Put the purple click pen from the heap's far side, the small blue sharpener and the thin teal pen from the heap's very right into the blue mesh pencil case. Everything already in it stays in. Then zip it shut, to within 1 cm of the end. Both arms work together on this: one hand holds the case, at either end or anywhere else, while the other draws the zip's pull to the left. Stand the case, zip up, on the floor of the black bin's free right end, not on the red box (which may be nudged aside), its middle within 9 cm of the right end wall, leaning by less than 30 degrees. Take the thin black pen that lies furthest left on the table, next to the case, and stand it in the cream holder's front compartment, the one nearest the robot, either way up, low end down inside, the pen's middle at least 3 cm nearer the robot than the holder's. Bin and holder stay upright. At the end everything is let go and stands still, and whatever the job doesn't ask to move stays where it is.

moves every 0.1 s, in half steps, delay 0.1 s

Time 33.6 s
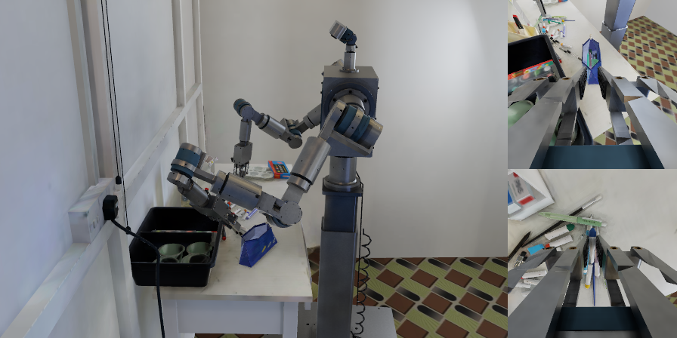C519 R479708763489599508552499586013e541659796 L484674607535568565588499453019e523640559

R500510500500500498514
R500502500500500498508
R500500500500500500507
hold
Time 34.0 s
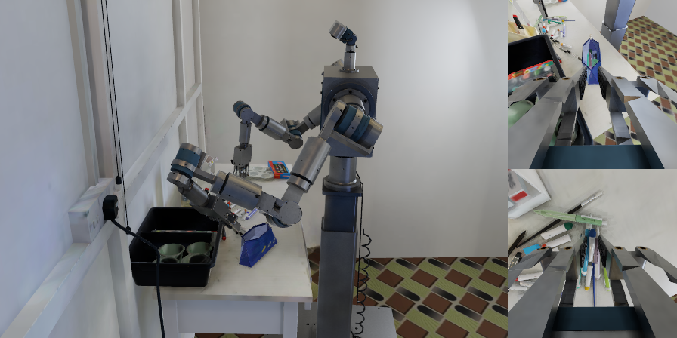C519 R479711762490599508552499585020e541659796 L484674607535568565588499453019e523640559

hold
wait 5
R500480500
R500460500
R497460492498488502505
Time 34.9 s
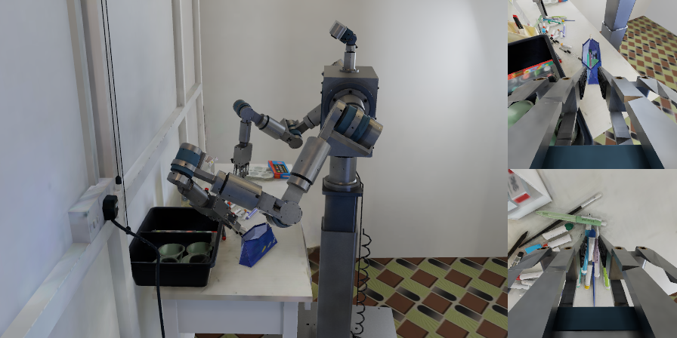C519 R479710763490599508552499585020e541659796 L484674607535568565588499453019e523640559

R494466487498476504505
R494472481498456504500
R491478475497438506500
R488478467497428508500
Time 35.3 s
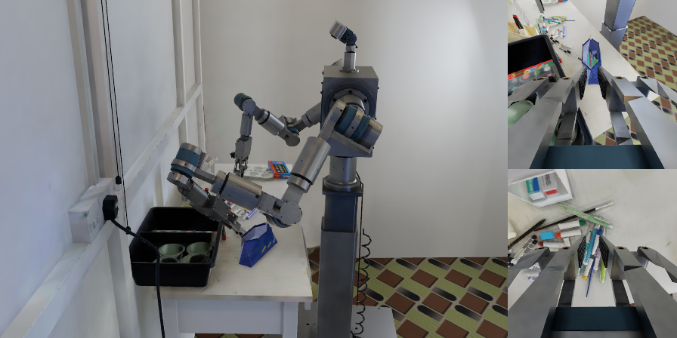C519 R478701758486599503528501596023e538656797 L484674607535568565588499453019e523640559

R488478463497422508500
R485482461497420508500
R484486464495420509500
R481494462495420509500
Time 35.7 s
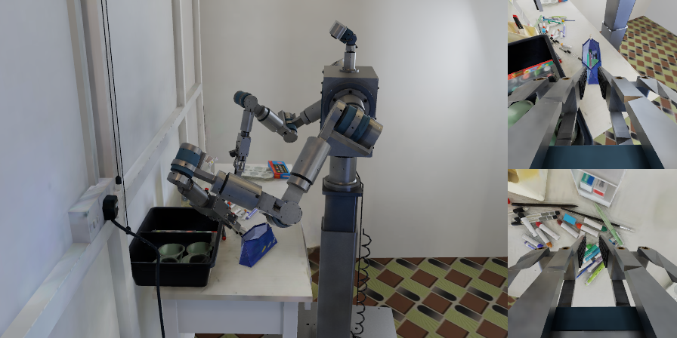C519 R476697750482598490468504595023e535654804 L484674607535568565588499453019e523640559

R479502458497420508500
R477508460497424508500
R475512463495428509500
R478516468497438506500e489490489
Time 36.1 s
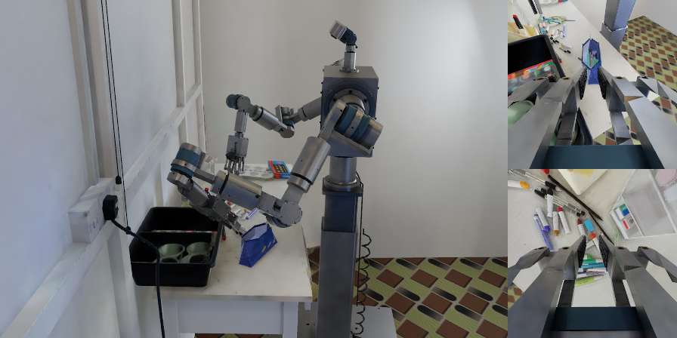C519 R472698743486596478424503565023e532651808 L484674607535568565588499453019e523640559

R483516472497446504500e489492479
R487522473498464502500
R489528479498482502500
R494528485498492502500
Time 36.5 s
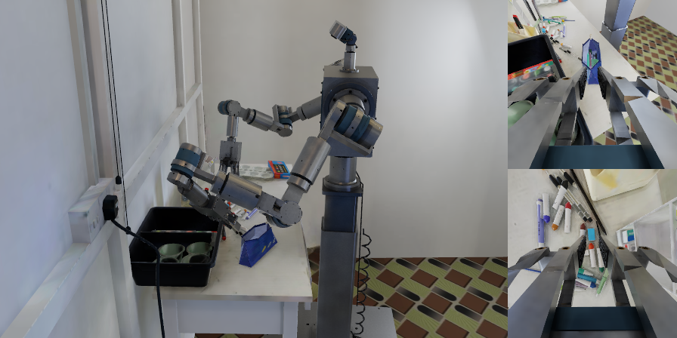C519 R467703737492595471404501529023e530649806 L484674607535568565588499453019e523640559

R497526490
R499516494e506510483
R500504498e504506485
hold
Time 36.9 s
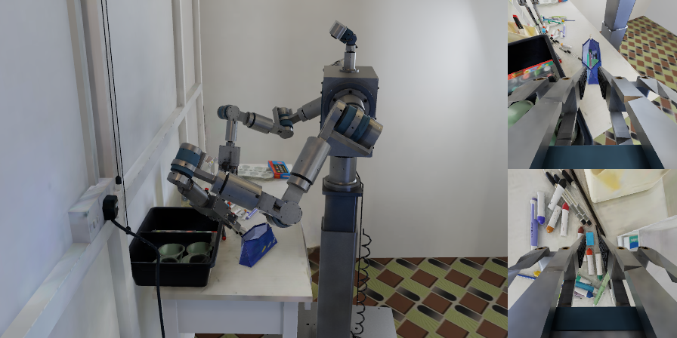C519 R466707735492595470404500527023e531650804 L484674607535568565588499453019e523640559

hold
hold
R504510500502494500500
R506520497502490498500
R503522496
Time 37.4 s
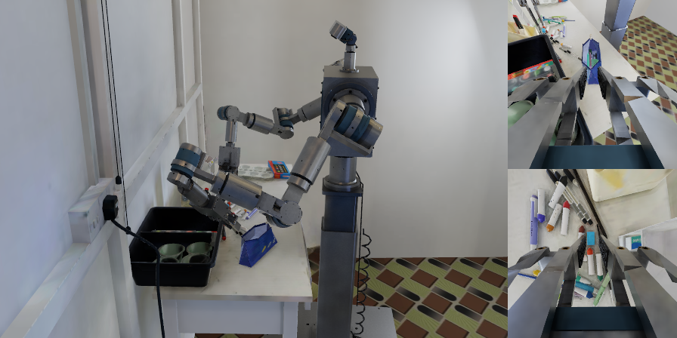C519 R467708735493595471403501524023e531650804 L484674607535568565588499453019e523640559

R500518496
R498516496
R500516496e510512485
R500508496500500500477e508510485
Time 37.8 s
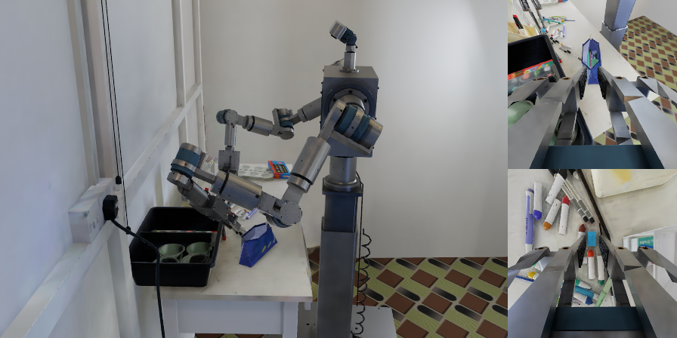C519 R467712734494595470403501523023e532651803 L484674607535568565588499453019e523640559

R502502498500500500477
R500500500500500500487
R500502500500500500486
R500500500500500500487
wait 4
R500480500
R500460500
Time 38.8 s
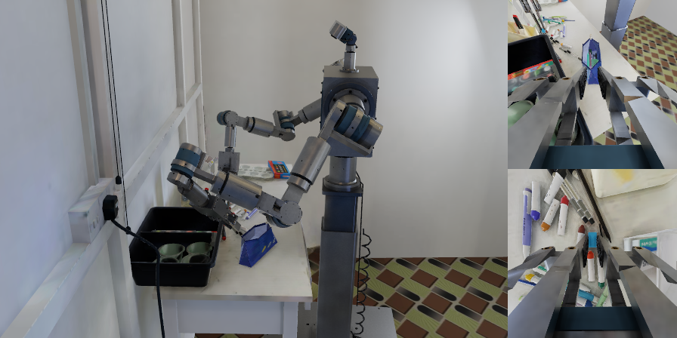C519 R467712734494595470403501523014e533652801 L484674607535568565588499453019e523640559

R508444499
R518436496
R535436472494502503490
R548438446491506505490e519520470
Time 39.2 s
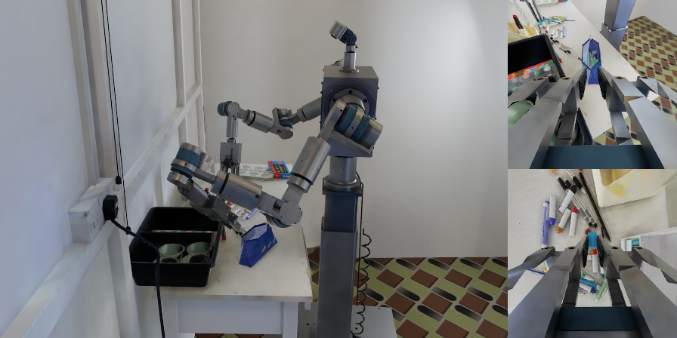C519 R470700733494595470403501524014e531650800 L484674607535568565588499453019e523640559

R559444420487508506490e531530456
R567448403481508506490
R568452397481508506490
R568456395481510506490
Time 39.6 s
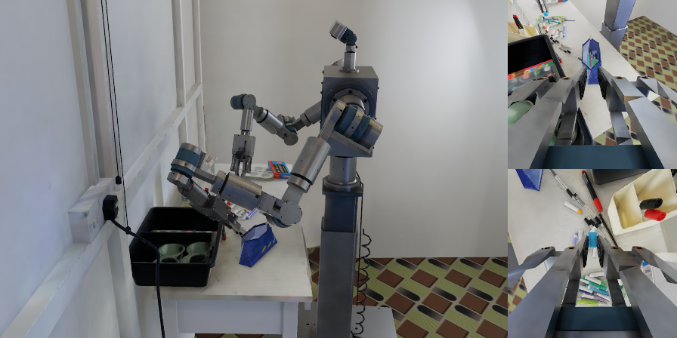C519 R482688715487591460404500530014e537655793 L484674607535568565588499453019e523640559

R568462391481510508490
R567468389481510508490
R565478387481508506490
R565484385481508506490e544522464
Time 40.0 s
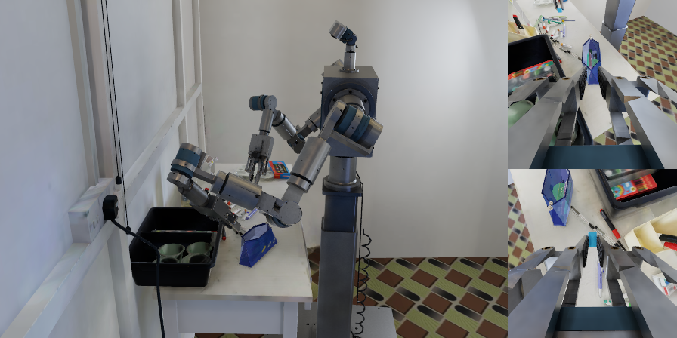C519 R496681693479584449407499537015e546661782 L484674607535568565588499453019e523640559

R563490384481510506490e543518469
R563492384481510508490
R543500386485508508490
R523508390487506506490e518500464
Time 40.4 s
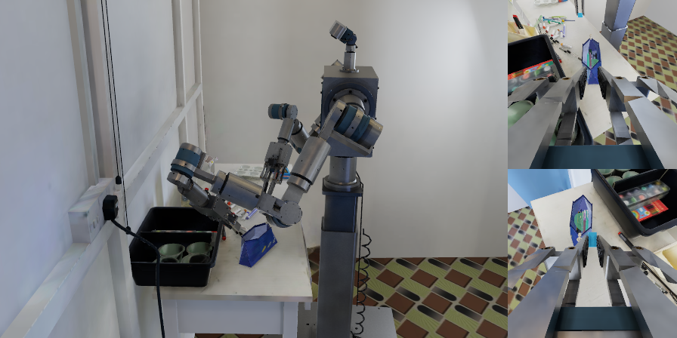C519 R508679668470575441410500544014e555665774 L484674607535568565588499453019e523640559

R496518400492502503490e488484467
R475526406
R466524419
R468522431
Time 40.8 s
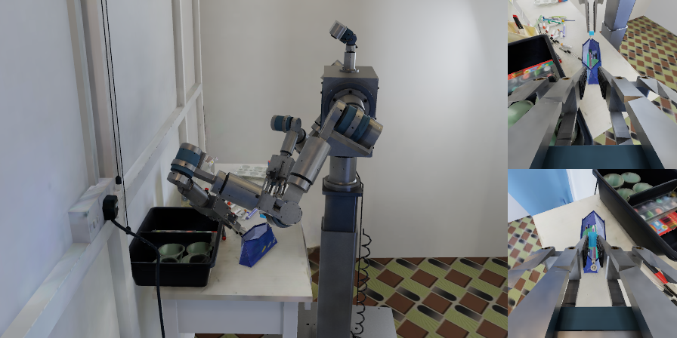C519 R506684648468572438411501546015e556662766 L484674607535568565588499453019e523640559

R476516452e466472482
R486508467e465476492
R490502485
R497500494
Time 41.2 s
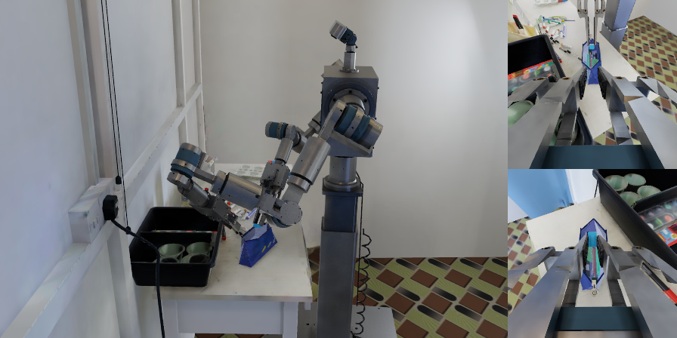C519 R502687639468572438411500546015e551658762 L484674607535568565588499453019e523640559

hold
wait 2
R498518498
R498536496
R498544496
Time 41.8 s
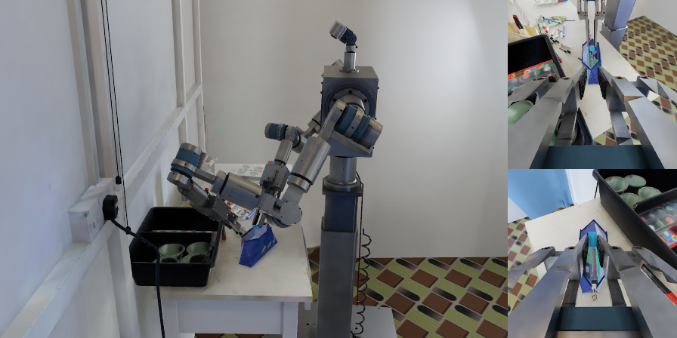C519 R501689638468571438411500546015e551658762 L484674607535568565588499453019e523640559

R498546496
R498544498e503506508
R500542500e503506508
R500534500
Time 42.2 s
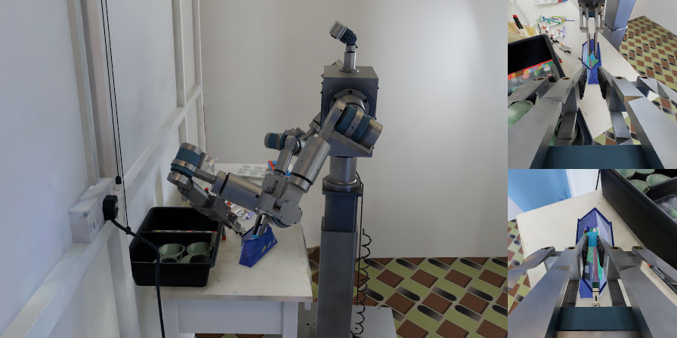C519 R501698637468571438411500546015e553660763 L484674607535568565588499453019e523640559

R500526500
R500514500500500498514
R500506500500500498508
R500500500500500500507
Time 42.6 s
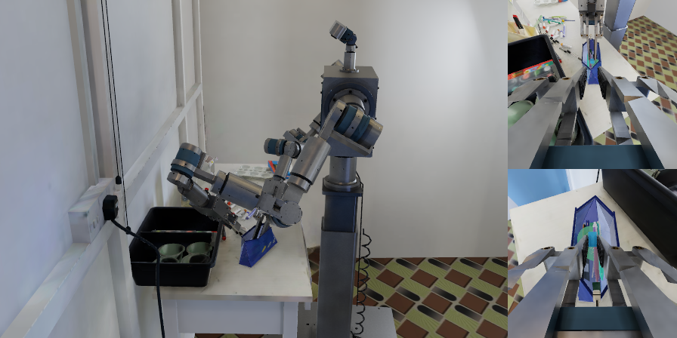C519 R501703637468571438411501546018e554661764 L484674607535568565588499453019e523640559

hold
hold
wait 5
R503480506
R507460511
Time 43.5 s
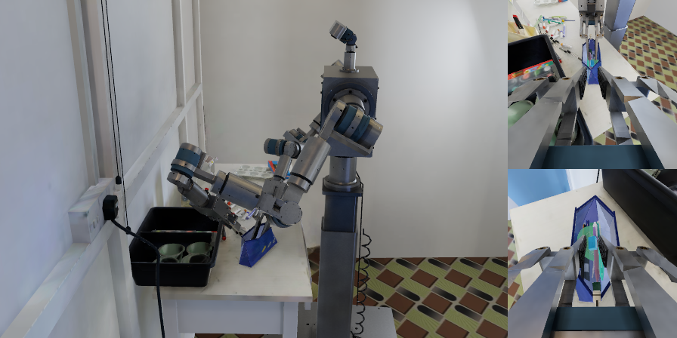C519 R501702637468571437411501546022e553661764 L484674607535568565588499453019e523640559

R513438521
R515424528
R528446549493500505540
R540472566485500508540
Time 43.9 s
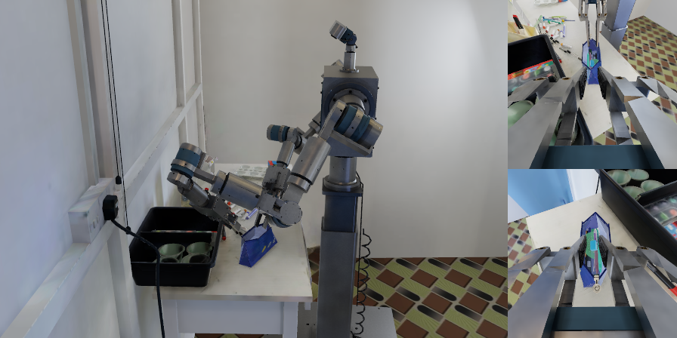C519 R504691641468571437411501546022e552660765 L484674607535568565588499453019e523640559

R540496568485500508540
R535502558487500508526
R525504541491502505514
R517502528494502503506
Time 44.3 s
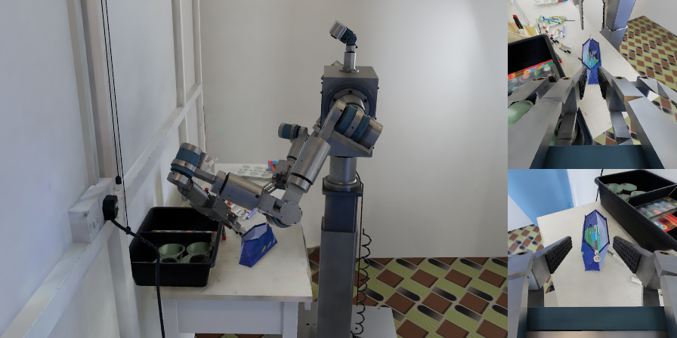C519 R511686654464562430411500546072e560669783 L484674607535568565588499453019e523640559

R508502513
R502502504
hold
hold
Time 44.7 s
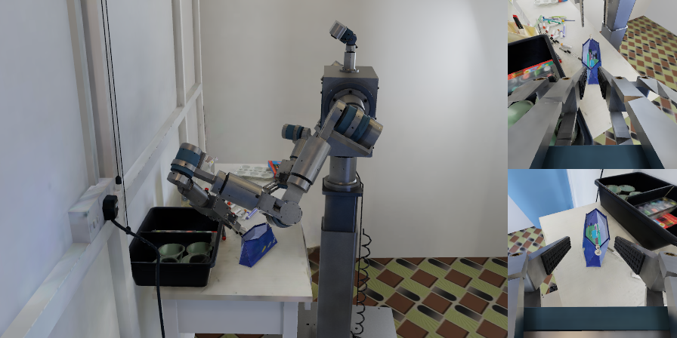C519 R514686657463560429411500546076e563671787 L484674607535568565588499453019e523640559

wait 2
R496524497
R493546493
R491566489500498498500 L511500521502500502507
R490578487 L519500542504500502507
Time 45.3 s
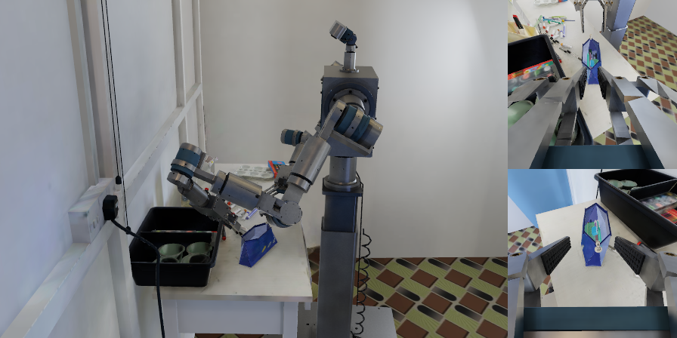C519 R512693656463560429411500546076e565672789 L484673607534568564588500453020e523641560

R491572489e546514495 L535502574504498500505
R495560489e553514486 L546504597504498498500e536550528
R499546490 L551506609506498499500e539554536
R497532490 L552508613506498499500
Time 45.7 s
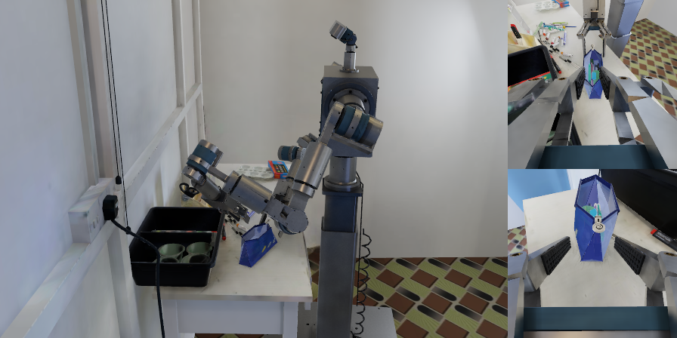C519 R511708654464560429411501546076e571674789 L492674624533567567589500455025e529649565

R498516496500500500492 L548512601
R500504498500500500492e531506486 L543516590
R502500500500500500484e534506484 L540522582
R504500500500500498484 L540526582
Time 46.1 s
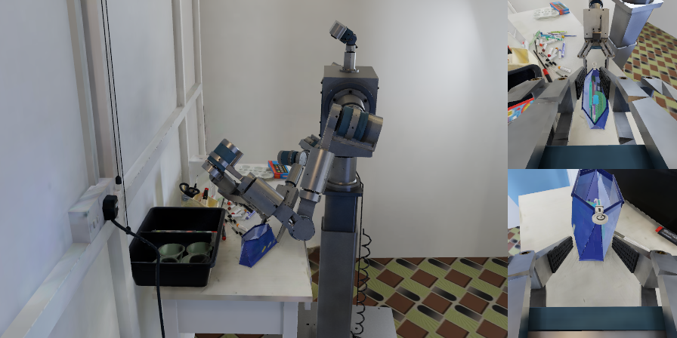C519 R510710653464560428411501546068e574675787 L501677644533565568589501455025e535659574

R500500500500500500484 L537524574
R500502500500500500484 L534522566
R500500500500500500484e521502489 L524518548e523524538
R500500500500500500484e523502489 L516512532e516518530
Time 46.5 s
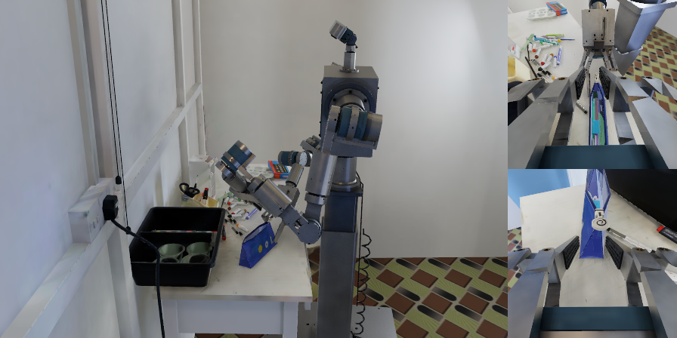C519 R510710653464560428411501546047e576675786 L508681659533565568589501455025e540665581

R502500500500500500484 L508504515
R500500500500500500492 L502502504
R500500500500500500492
R500500500500500500492
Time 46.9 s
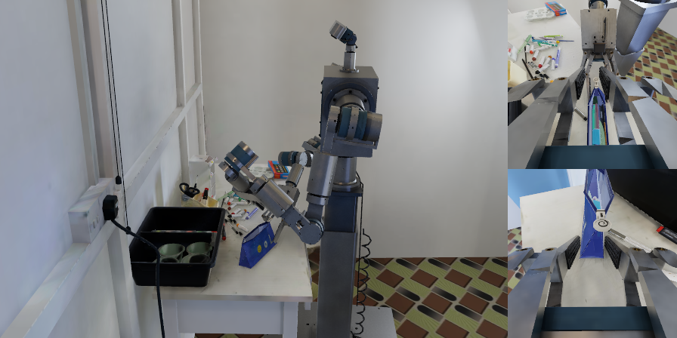C519 R510710653464560428411501546045e578675785 L510683662534565568589501455025e541667584

hold
hold
hold
hold
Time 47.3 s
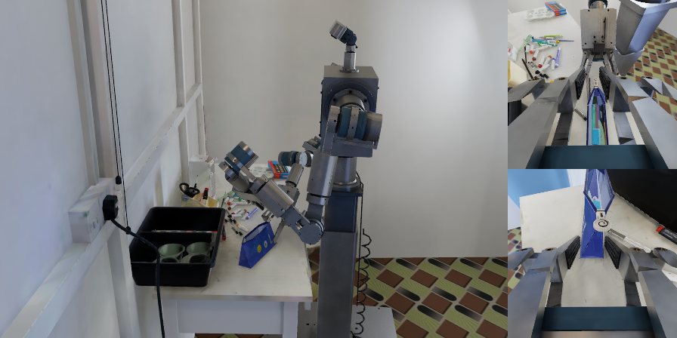C519 R510710653464560428411501546045e578675785 L510683662534565568589501455025e542667584

hold
L506512501
L512524501502500498500
L512526503
L511524505
L507522507
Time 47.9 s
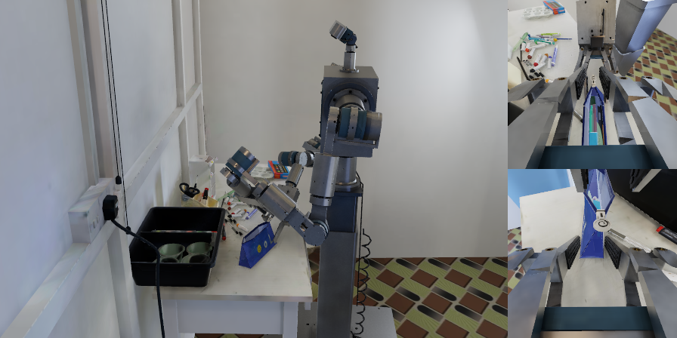C519 R510710653464560428411501546045e578675785 L512686662534564569589501455025e545668585

L505520507
L505518507
L505516507
L502508504500500500475
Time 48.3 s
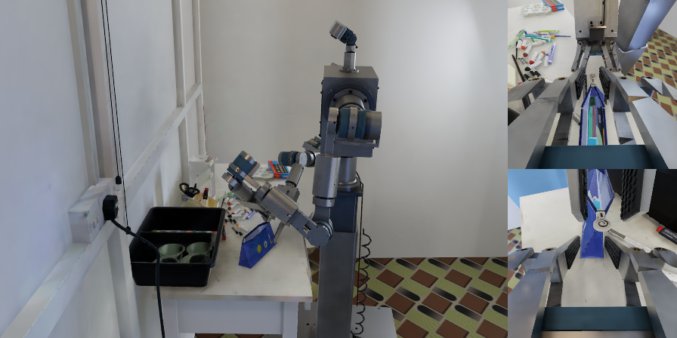C519 R510710653464560428411501546045e578675785 L513691664534564569589501455025e548669585

L500502500500502500475
L500500500500502500486
L500500500500500500488
L500500500500500500488
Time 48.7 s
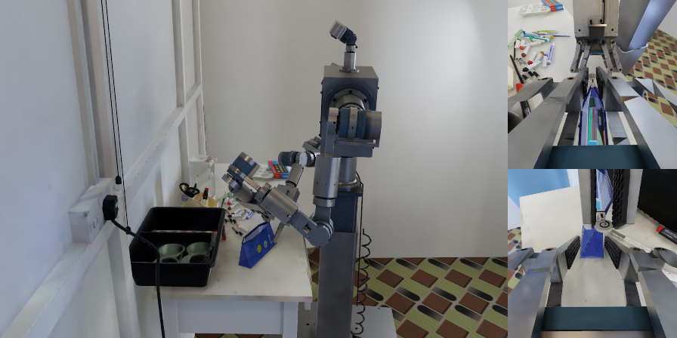C519 R510710653464560428411501546045e578675785 L513692664535564569589500455013e548669585

L500500500500500500488
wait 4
L495500491
L489500479
L487500473
L487500473
L487500475
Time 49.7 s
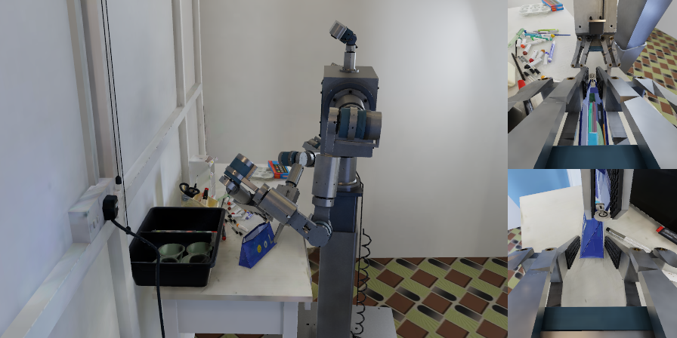C519 R510710653464560428411501546045e578675785 L511692660535564569589501455013e547668584

L489500475
Re513502492 L487500473
Re515502492 L486502471
L486502471
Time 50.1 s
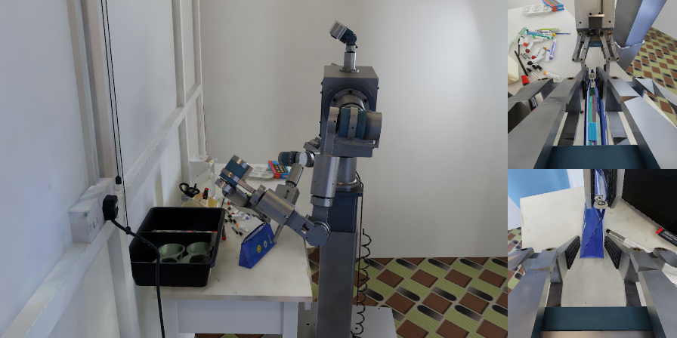C519 R510710652464559428411501546045e579675784 L509691656535563569589501454013e546667581

L486502471
L485502472
L484500470
L479500458
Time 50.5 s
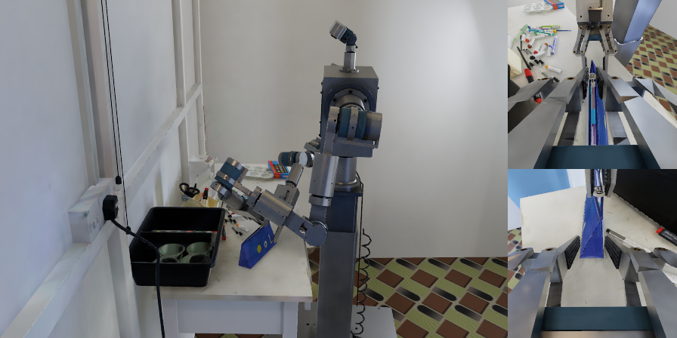C519 R510710652464559428411501546045e580675784 L506691650535563569589501454013e544665578

L473502447e482486486
L471502445e480484486
L471500445
L471500445
